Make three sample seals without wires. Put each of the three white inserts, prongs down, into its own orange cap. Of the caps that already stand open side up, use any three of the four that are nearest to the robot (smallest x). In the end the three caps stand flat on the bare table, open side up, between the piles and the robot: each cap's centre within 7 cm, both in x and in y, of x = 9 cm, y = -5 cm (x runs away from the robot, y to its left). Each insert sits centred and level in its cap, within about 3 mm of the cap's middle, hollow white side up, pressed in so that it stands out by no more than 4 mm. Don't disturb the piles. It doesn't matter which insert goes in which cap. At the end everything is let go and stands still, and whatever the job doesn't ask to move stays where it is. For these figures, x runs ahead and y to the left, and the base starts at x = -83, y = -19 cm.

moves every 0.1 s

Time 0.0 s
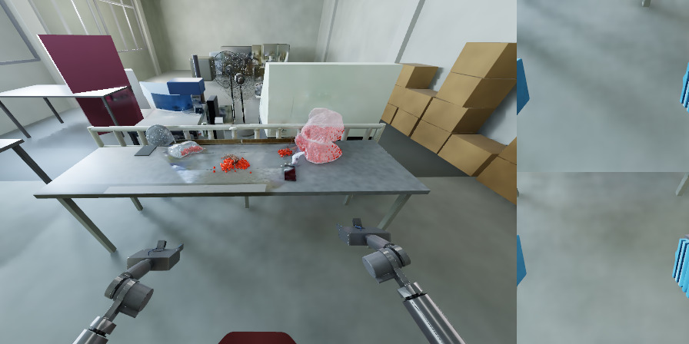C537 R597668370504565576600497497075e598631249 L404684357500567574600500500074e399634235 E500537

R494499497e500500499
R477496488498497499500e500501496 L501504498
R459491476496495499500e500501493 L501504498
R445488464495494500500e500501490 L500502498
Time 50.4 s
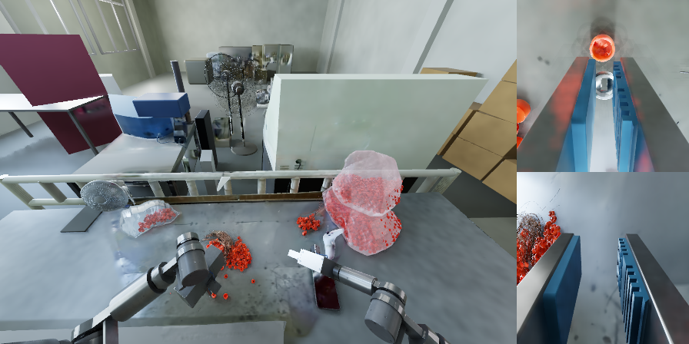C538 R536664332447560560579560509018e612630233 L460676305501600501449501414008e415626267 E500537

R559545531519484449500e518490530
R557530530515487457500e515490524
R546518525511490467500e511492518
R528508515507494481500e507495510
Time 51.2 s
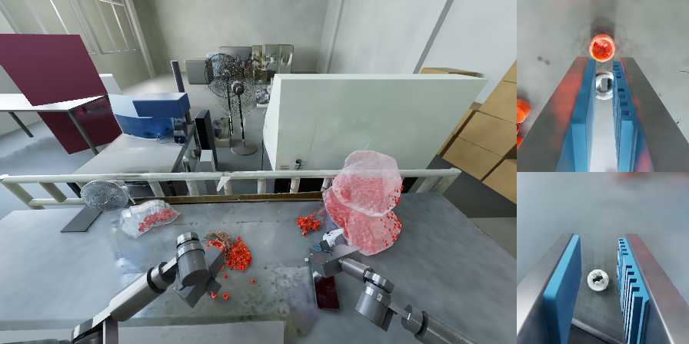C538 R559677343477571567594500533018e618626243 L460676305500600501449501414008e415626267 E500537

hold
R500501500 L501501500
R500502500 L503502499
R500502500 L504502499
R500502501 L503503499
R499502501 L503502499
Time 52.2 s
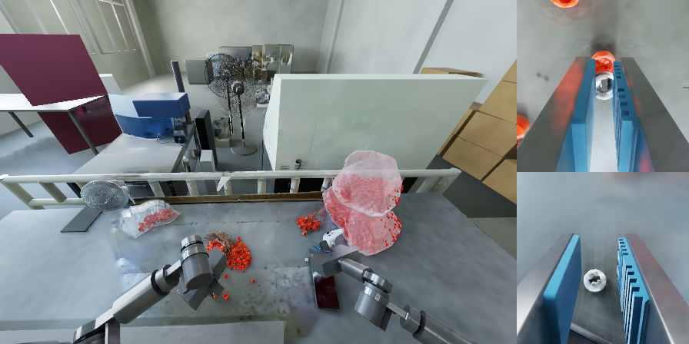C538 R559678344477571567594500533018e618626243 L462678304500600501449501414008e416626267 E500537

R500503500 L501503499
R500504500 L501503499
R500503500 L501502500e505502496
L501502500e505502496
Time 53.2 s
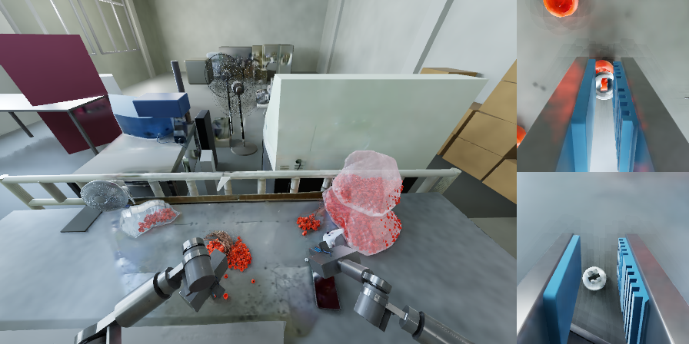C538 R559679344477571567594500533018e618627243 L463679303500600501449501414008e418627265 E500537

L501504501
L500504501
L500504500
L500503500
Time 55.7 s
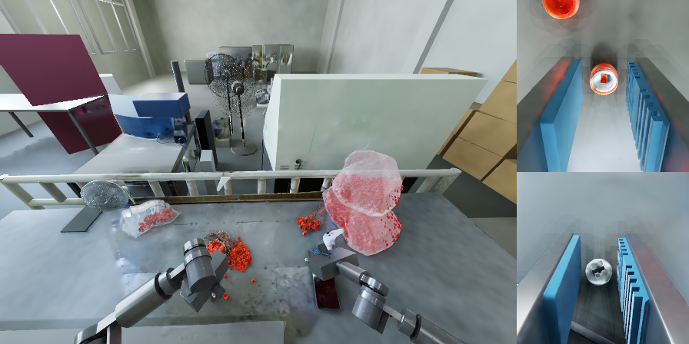C538 R558682343477571567594500533018e617627242 L463680304500600501449501414021e418627265 E500537

R500502500
R500500500
R500500500
hold
hold
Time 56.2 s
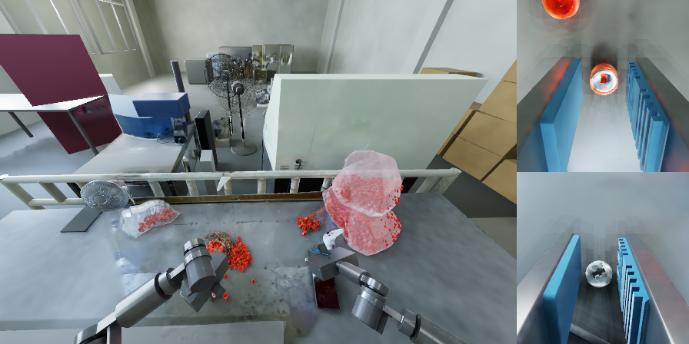C538 R558682344477571567594500533018e617627242 L463680304500600501449501414021e418627265 E500537

R500500500500500500488
R500500500500500500488
hold
hold
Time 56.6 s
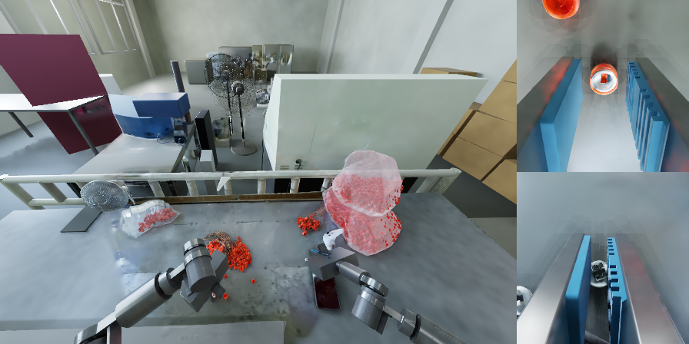C538 R558682343477571567594500533008e617627242 L463680304500600501449501414021e418627265 E500537

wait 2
R500496500 L500496500
R500491500 L500491500
R500481500 L500481500
R500473500 L500472500
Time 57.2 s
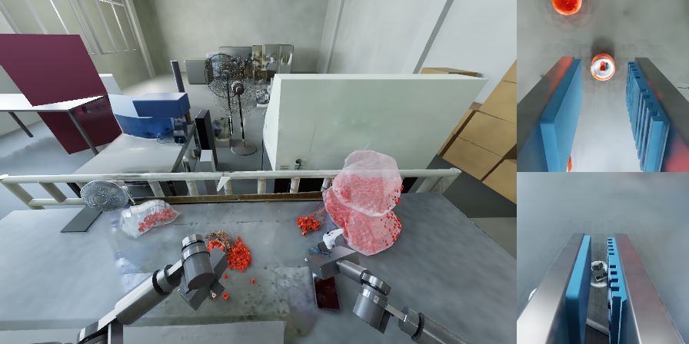C538 R557677342476571566594501533008e617627243 L463675303500600501449501414021e419626266 E500537

R501483500 L501482501
R501496501 L501496501
hold
hold
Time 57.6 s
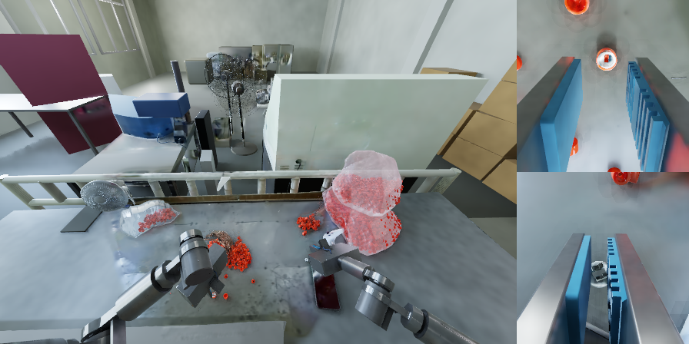C538 R557674343476571567594501533008e618626244 L463671304500600501449501414021e420625268 E500537

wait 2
R493500496498501504500e499501498
R474498486494504516500e495505491
R453492474489508532500e490508481
R436480464483511545500e485511472
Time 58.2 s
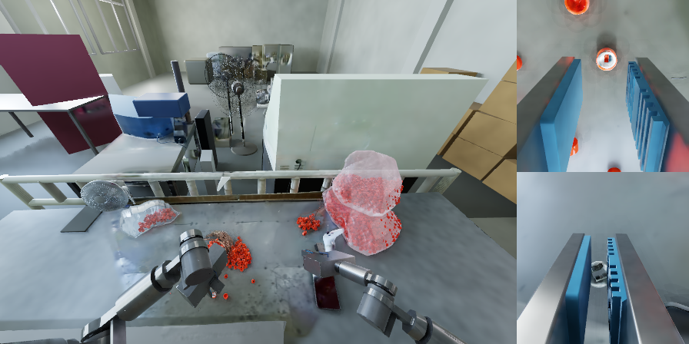C538 R544671335459568561591535523008e615628238 L463671304500600501449501414021e420625268 E500537

R432464462479514553500e481511467
R439447467476518558500e479510462
R454435474473519560500e477508459
R474429484474519559500e477504459
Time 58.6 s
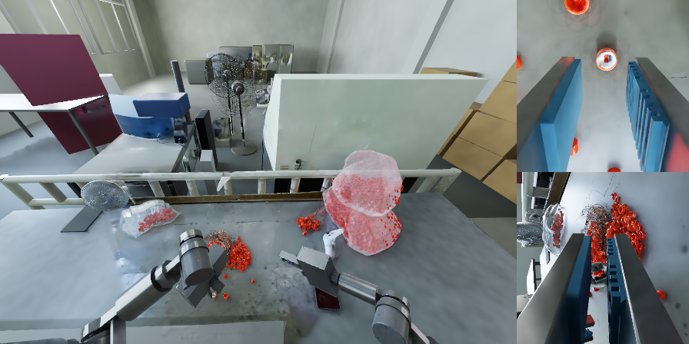C538 R521648323427536558531593480008e606632223 L463671304500600501449501414021e420625268 E500537

R494432494476519554500e479501461
R509443500479517546500e481499466
R515458503484513535500e485498474
R513477503491507520500e491498485
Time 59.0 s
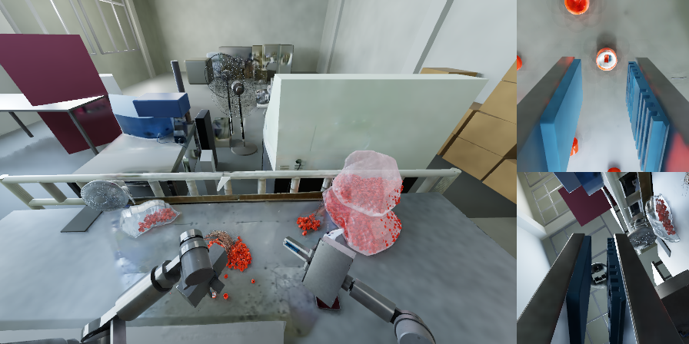C538 R523626323427507568467584456008e599632211 L463671304500600501449501414021e420625268 E500537

R506492501497503507500e497499494
hold
hold
hold
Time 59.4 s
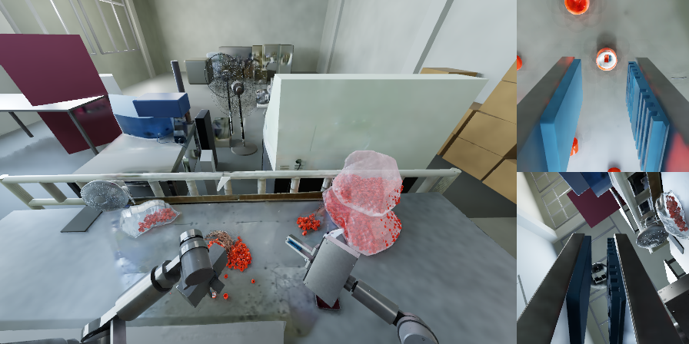C538 R525625323428506569463582455008e599632209 L463671304500600501449501414021e420625268 E500537

hold
L503500500500499499500e499500501
L512501501499498495500e498499503
L524501502497496490500e496497506
L535498504495492485500e493495509
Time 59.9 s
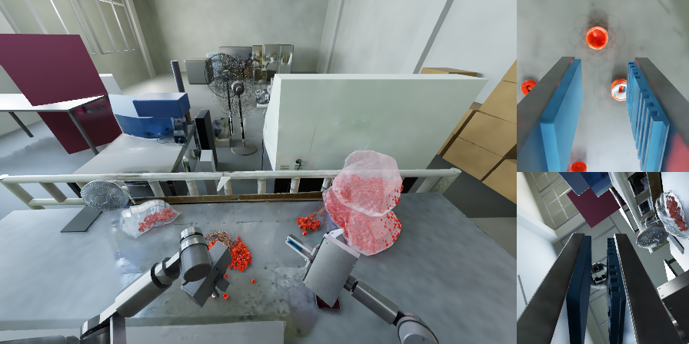C538 R525625323428506569463582455008e599632209 L471672304511599498454503411021e419624269 E500537

L544493504493489481500e491494511
L551486504491487477500e490493512
L554477505489485475500e489492513
L555467507486482474500e489490514
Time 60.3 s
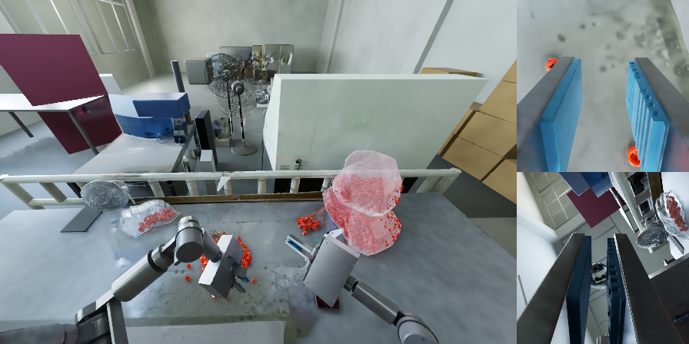C538 R525625323428506570463582455008e599632209 L493664306545588489475501403021e414621274 E500537

L554456511483481474500e489489515
L549448515482481474500e489488515
L542442519481480474500e488489513
L533441522481481476500e489490511
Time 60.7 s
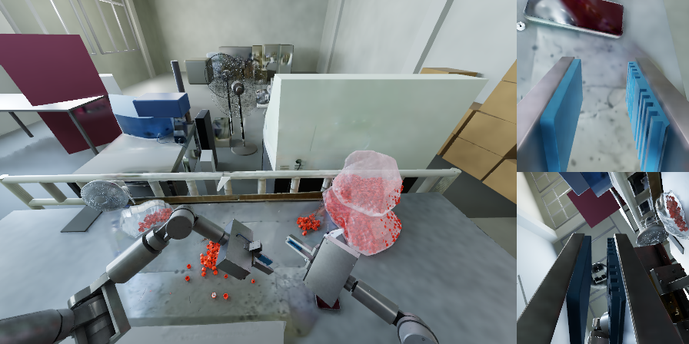C538 R525625323428506570463582455008e599632209 L513641312578561486500477403021e410617280 E500537

L525443524482484479500e492490510
L517450523485487483500e494491509
L510462519489490487500e495493507
L505478512493495492500e497496504
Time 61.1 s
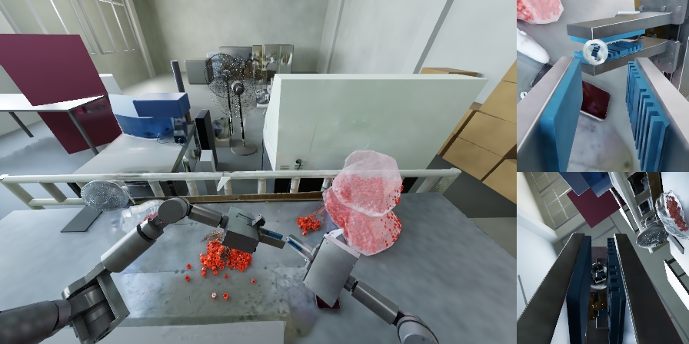C538 R525625323428506570463582455008e599632209 L519623320592539491509457410021e407614283 E500537

L502492504497498497500e500498502
L501498500
hold
hold
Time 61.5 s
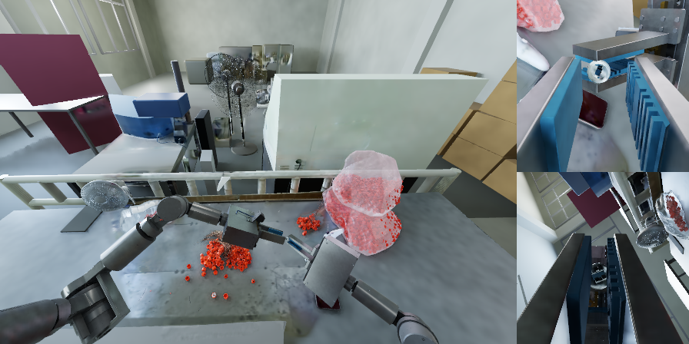C538 R525625323428506570463582455008e599632209 L519621321593537492510455411021e407613283 E500537

hold
L501501501
L502502501
L503503501
L502502501
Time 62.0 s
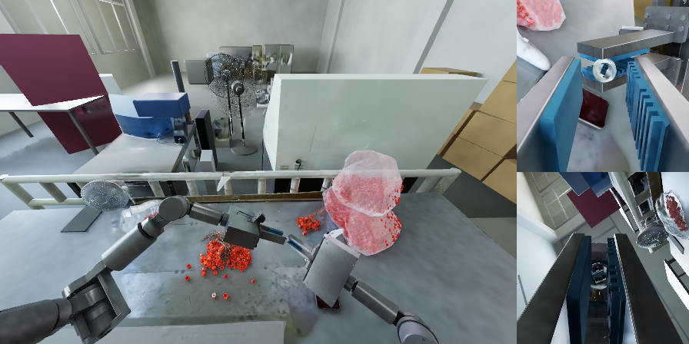C538 R525625323428506570463582455008e599632209 L520622322593537492510455411021e407613283 E500537

L502501500
L503502500
L504502500
L504502499
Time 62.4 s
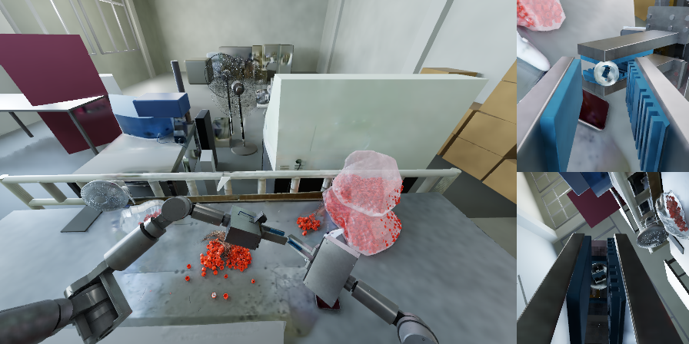C538 R525625323428506570463582455008e599632209 L521623322593537492510455411021e408613283 E500537

L502501499
hold
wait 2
L502501500
L504501500
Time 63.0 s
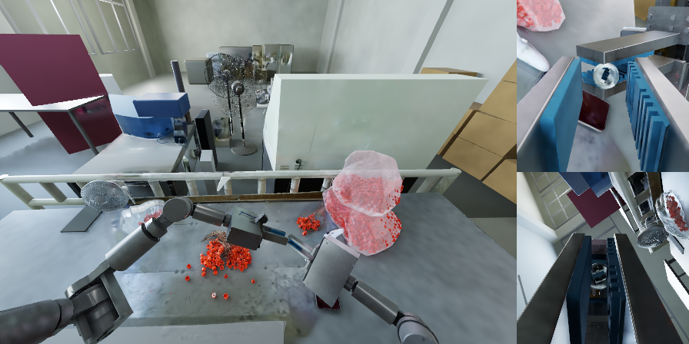C538 R525625323428506570463582455008e599632209 L522623322593537492510455411021e409613283 E500537

L504501499
L503502499
L503502500
L503501500
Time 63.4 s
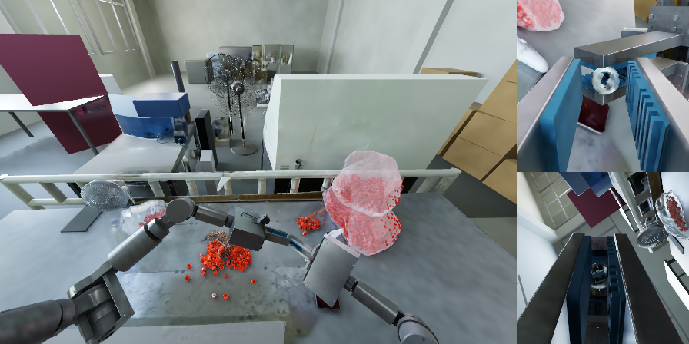C538 R525625323428506570463582455008e599632209 L523623321593537492510455411021e410613283 E500537

L501500500500500500485
L500500500500500500485
hold
hold
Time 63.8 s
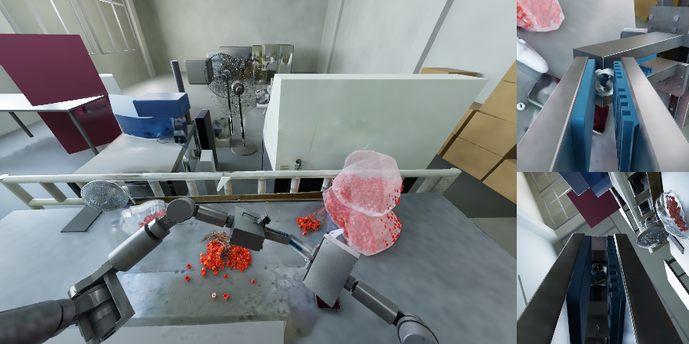C538 R525625323428506570463582455008e599632209 L523623321593537492510455411008e410613283 E500537

hold
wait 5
R500500500500500500511
R499500500500500500511
R500500500500500500505
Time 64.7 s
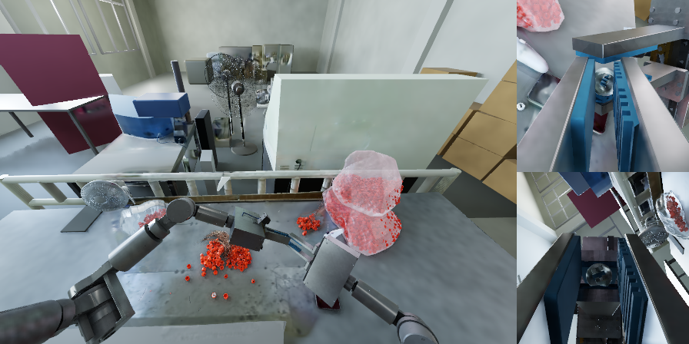C538 R525625323428506570463582456018e599632209 L523623321593537492510455411008e410613283 E500537

hold
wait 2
R503495500 L497495500
R506490499 L493490500
R511481499 L487480501
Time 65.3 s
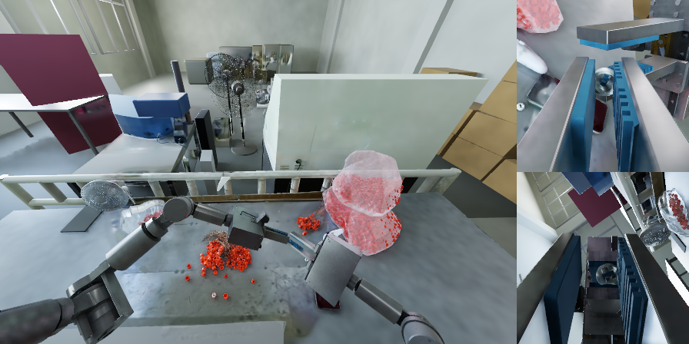C538 R526621323428505569463581455018e599632209 L522620321593537492510455411008e409613284 E500537

R515473499 L482473502
R509483500 L488483502
R502496500 L497496501
hold
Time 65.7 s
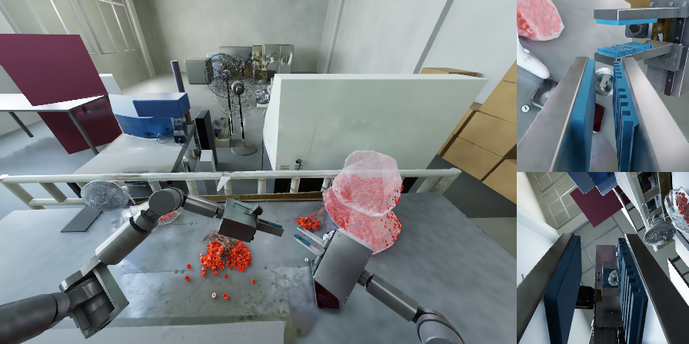C538 R530615323429505570463582456018e599632210 L518614322593537492510456411008e406611286 E500537

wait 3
L499505498501501502500e501500500
L497519493505504506500e503502498
L494537487509507511500e506506496
L489553482513510516500e508509493
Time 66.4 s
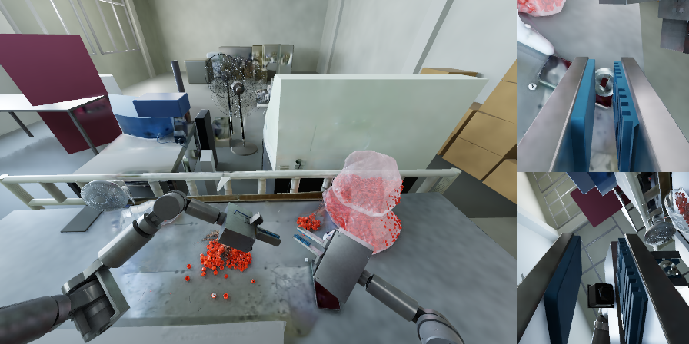C538 R530615323429505570463582456018e599632210 L516626318587549490508466406008e407612284 E500537

L483563480516514520500e511510491
L476568479517516523500e513511490
L468568479517518525500e514512487
L460564481517520526500e515513486
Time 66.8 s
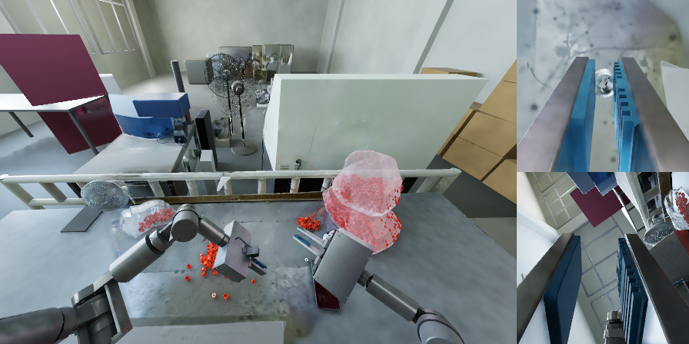C538 R530615323429505570463582456018e599632210 L504654310561578487490491401008e413617280 E500537

L456556485516520527500e515512485
L453547488514519526500e515511485
L453535490512518525500e514511485
L455525493510516523500e513509486
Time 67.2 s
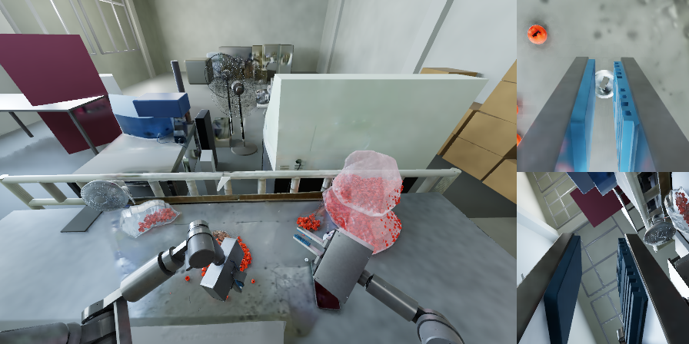C538 R530615323429505570463582456018e599632210 L483673306524597494464503407008e418621274 E500537

L461516495508514520500e512508487
L468509496506511517500e510506489
L476504497504507512500e507504492
L486501498502504507500e503503495
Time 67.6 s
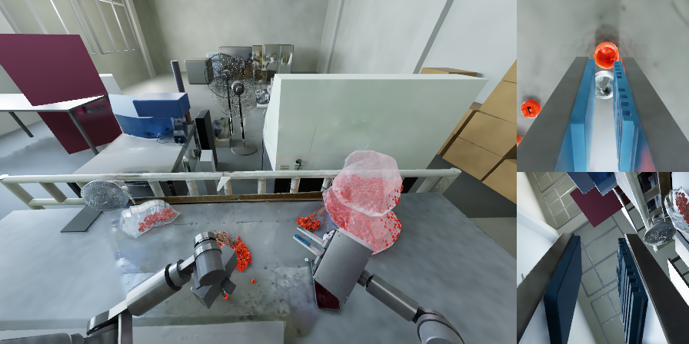C538 R530615323429505570463582456018e599632210 L471676304501600500451501413008e422624270 E500537

L495501499501502503500e501501498
hold
hold
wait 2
R498500500501499499500e503501503
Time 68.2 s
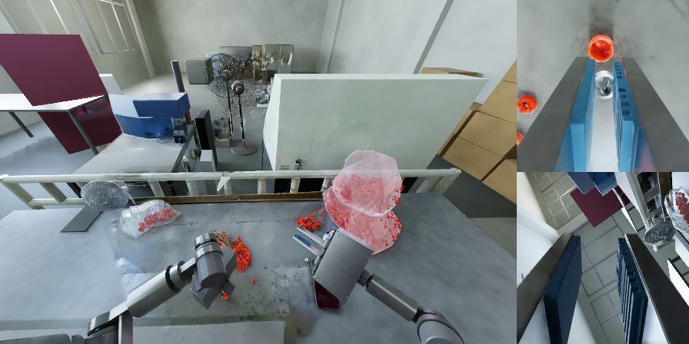C538 R529615322428505570463582456018e599632211 L471676304500600501449500414008e423624269 E500537

R491500499504496496500e507501509
R481499498509493492500e510502517
R473501496513491487500e515502525
R468505494516489483500e519500531
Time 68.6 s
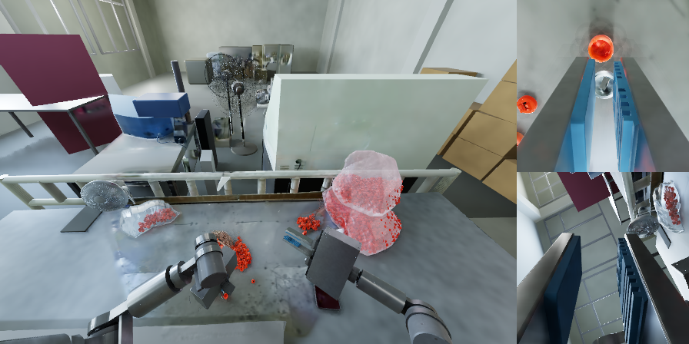C538 R520616321422507562480592465018e604632218 L471676304500600501449500414008e423624269 E500537

R466511492520487479500e522498537
R468519492523485476500e524495542
R473528492525484473500e526490544
R481537494526484471500e527486545
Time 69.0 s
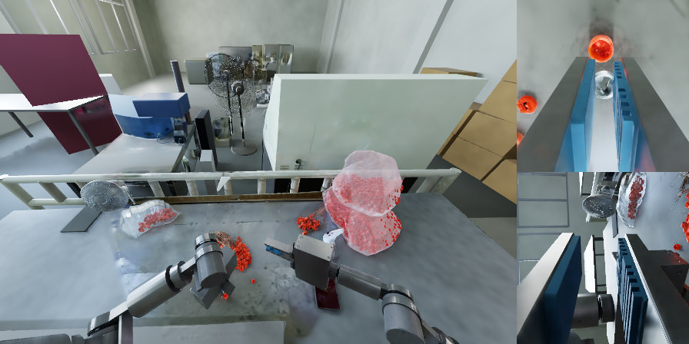C538 R507625317414519547521598499018e614629235 L471676304500600501449500414008e423624269 E500537

R492545497527484470500e528481544
R504552503527484469500e528477542
R517556509526485468500e527473539
R530557515525486468500e526471535
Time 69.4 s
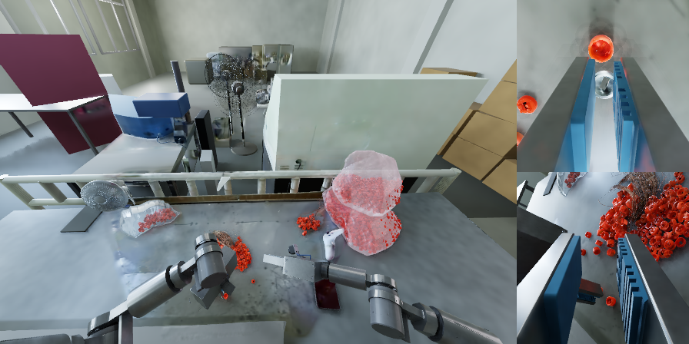C538 R510648319418543539557570543018e625619252 L471676304500600501449500414008e423624269 E500537

R542555521524487469500e525470529
R551550526521488471500e523470524
R556543527518490473500e520471520
R557536526516491476500e518473515
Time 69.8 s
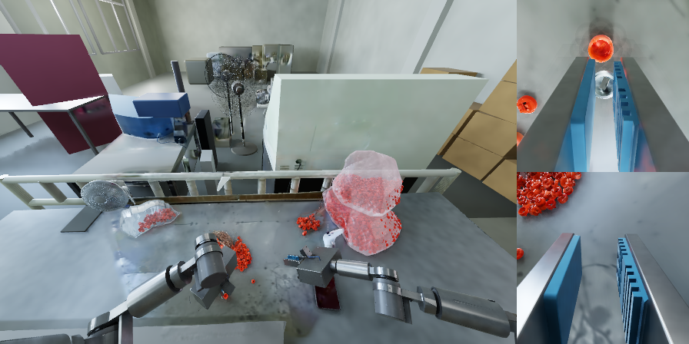C538 R531668328434562542568526569018e634607262 L471676304500600501449500414008e423624269 E500537

R553528524513492479500e515477511
R546521521509495483500e511481508
R535514515507496488500e508486505
R521507509504498493500e505492502
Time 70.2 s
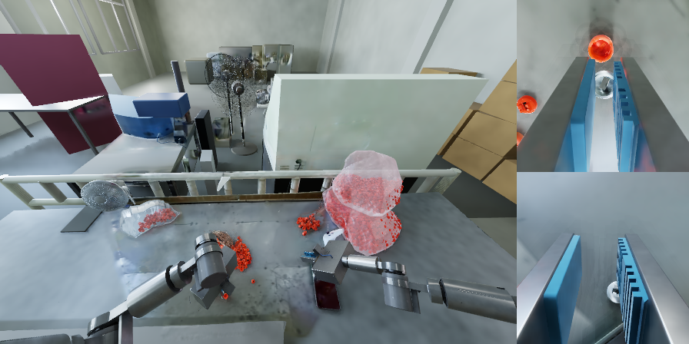C538 R548676336445570546566502575018e639600265 L471676304500600501449500414008e423624269 E500537

R508502503e502497500
hold
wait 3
R501501500 L502501499
R501503500 L503502499
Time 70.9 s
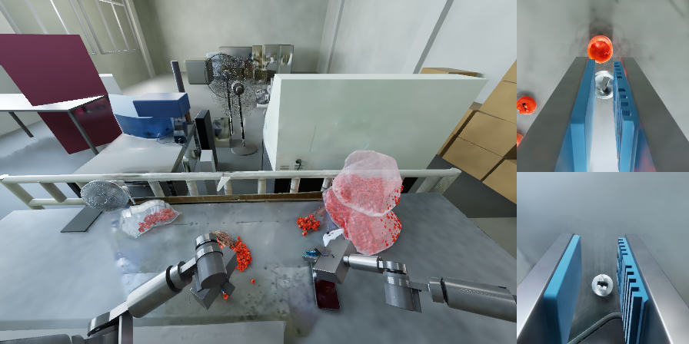C538 R549676336446571546566500575018e639600265 L471676304500600501449500414008e423624269 E500537

R501503500 L503502499
R501502500 L503502499
R501501500 L502502499
R501502500 L502502499
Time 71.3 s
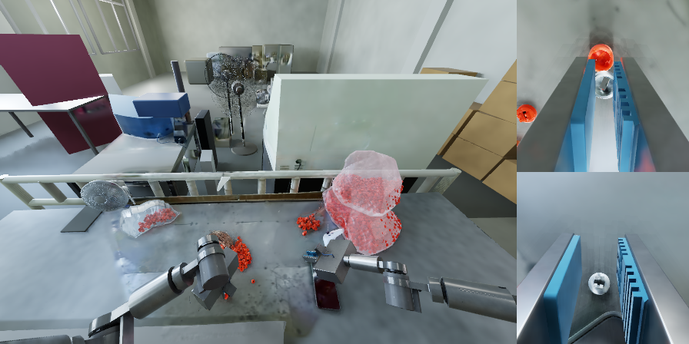C538 R550677337447571546566500575018e639600265 L472677303500600500449500414008e423624269 E500537

R501503500 L503503499
R501504500 L503503499
R501503500 L502502499
R500503500 L501502500
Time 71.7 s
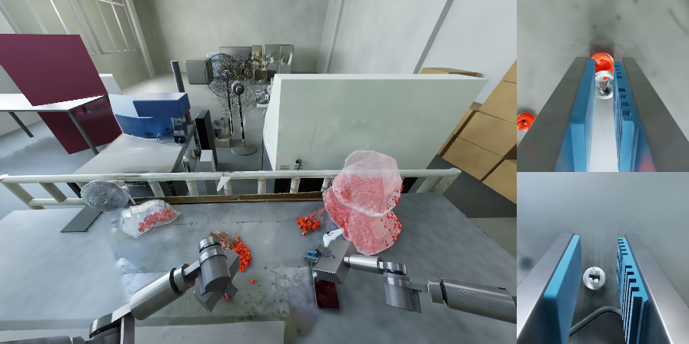C538 R551678337447571547566500575018e639600265 L473678303500600500449500414008e424624269 E500537

R500504500 L501503500
R500503500 L501503500
L501502499e503502495
L500502499e503503495
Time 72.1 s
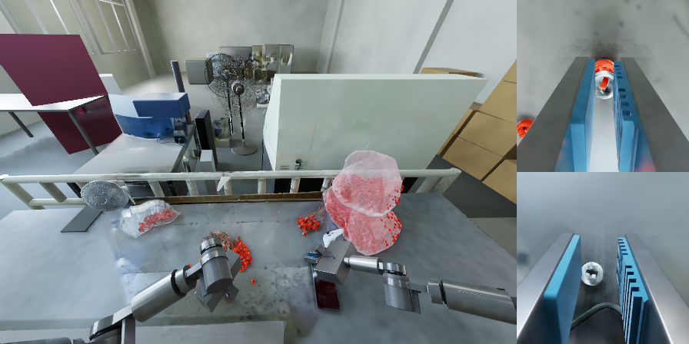C538 R551679337447571547566500575018e639600265 L473679303500600501449501414008e424624268 E500537

hold
hold
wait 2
L500502501
L500503501
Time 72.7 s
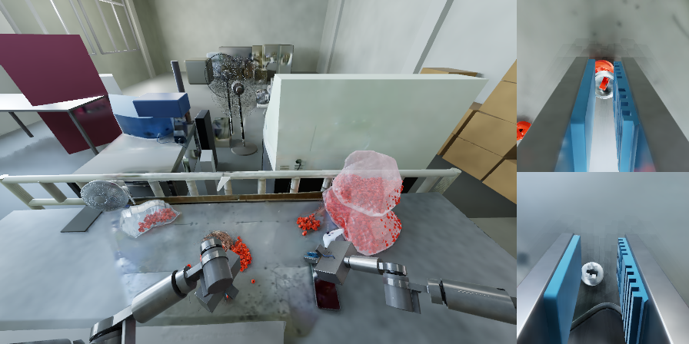C538 R551679337447571547566500575018e639600265 L473680303500600501449500414008e425625267 E500537

L500503500
L500504500
L500504500
L500503500
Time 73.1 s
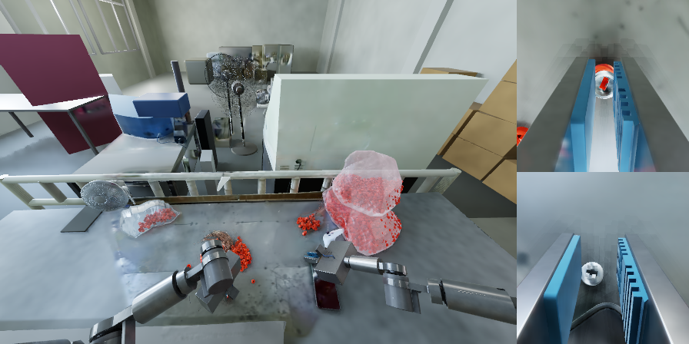C538 R551679337447571547566500575018e639600265 L473681303500600501449500414008e425625267 E500537

L500503500
L500503500
L500503500
L500500500
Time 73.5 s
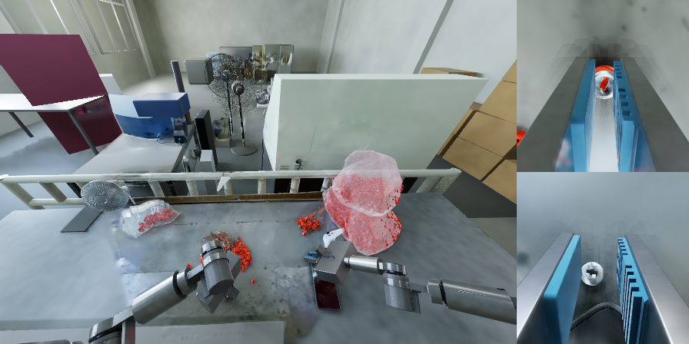C538 R551679337447571547566500575018e639600265 L474682303500600501449501414008e424625267 E500537

L500500500
hold
hold
L500499500
L500498500
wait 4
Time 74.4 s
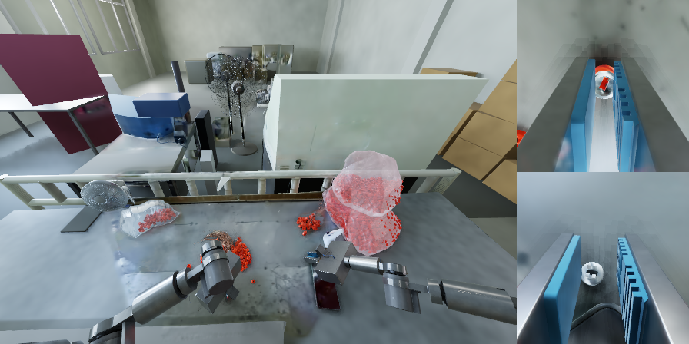C538 R551679337447571546566500575018e639601265 L473682303500600501449500414008e424625267 E500537

R499501499 L500500500500500500514
R498503499 L500500500500500500514
R498504498 L500500500500500500505
R499503499
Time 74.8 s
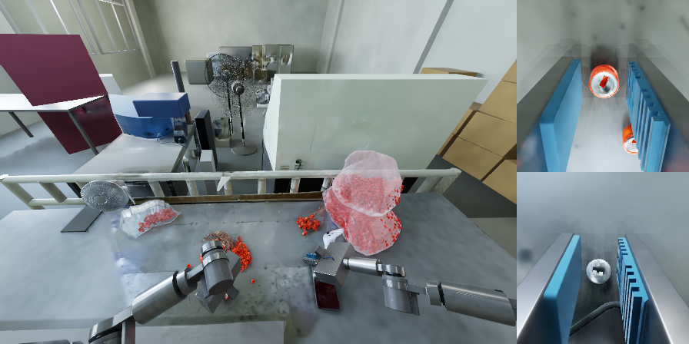C538 R550681336447571546566500575018e638601264 L473682303500600501449500414021e424625267 E500537

R499504499
R499503499
R499503500
R500504500
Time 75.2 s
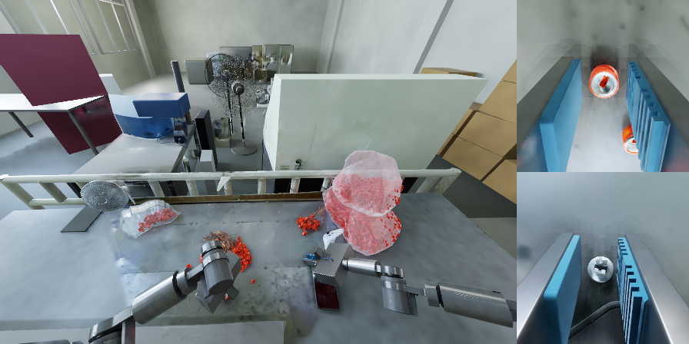C538 R550682336447571546565500576018e638602264 L473682303500600501449500414021e424625267 E500537

R500503500
R500502500
R500502500
R500502500
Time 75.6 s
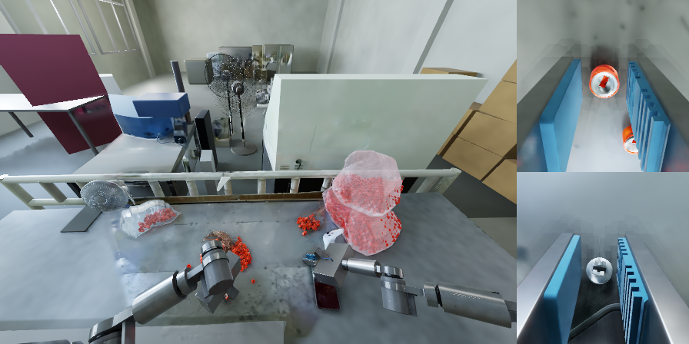C538 R550682336447571547566500576018e638603264 L473682303500600501449500414021e424625267 E500537

R500502500
R500500500
hold
hold
hold
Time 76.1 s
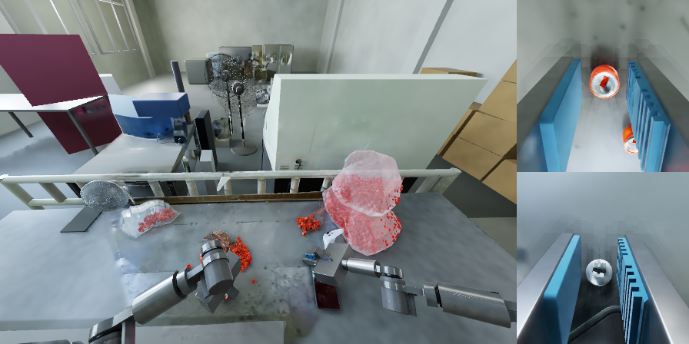C538 R550682336447570547566500576018e637603264 L473682303500600501449500414021e424625267 E500537

R500501500500500500488
R500501500500500500488
hold
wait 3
R500496500 L500495500
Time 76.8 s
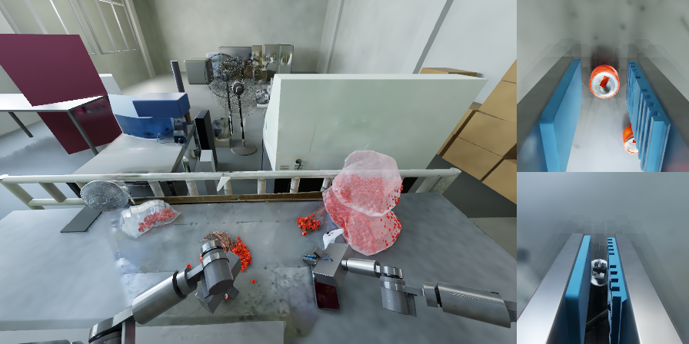C538 R549682336446571546566500576008e638602264 L473681303500600501449500414021e425625267 E500537

R500491500 L500491500
R500481500 L500481500
R500472500 L500473500
R500482501 L501483501
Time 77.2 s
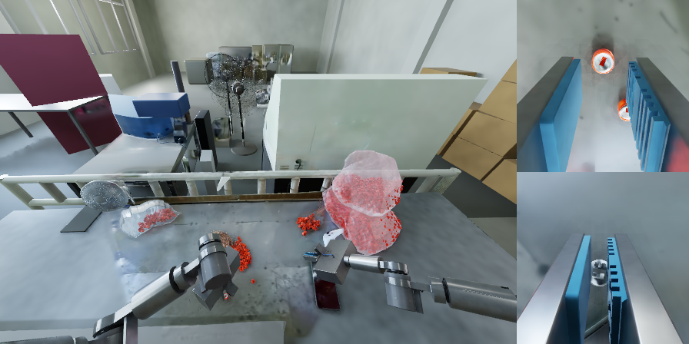C538 R549674336446570546565500576008e640599265 L473673303500600501449501414021e426623269 E500537

R501496501 L501495500
hold
hold
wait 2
R495498498499500502500e499502499
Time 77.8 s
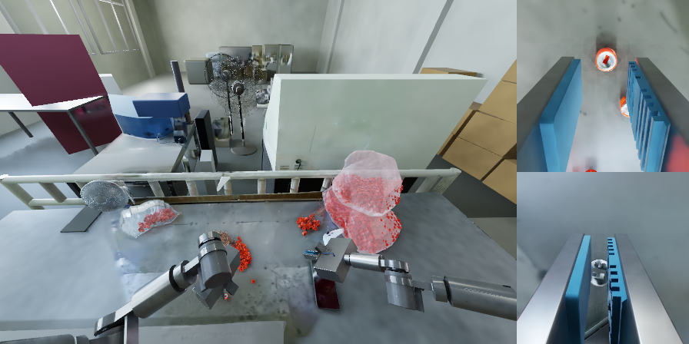C538 R549674336446570546565500576008e640599265 L473673303500600501449501414021e427623269 E500537

R482494492496502507500e496507498
R465489484492505513500e492515495
R451482477489507520500e488522491
R443474472485509525500e485527486
